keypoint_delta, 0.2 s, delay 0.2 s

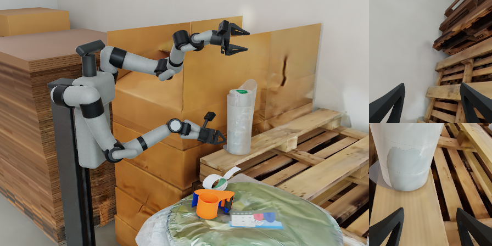R 165 765 1870, 80 43 42, 55 -23 -81, 60. L 238 280 1692, 98 10 -14, -17 80 -58, 64. Camera 874, 0 34 94, 100 0 0

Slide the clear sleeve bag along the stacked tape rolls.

R485484471513520466503497479 L513560500506489510498505518
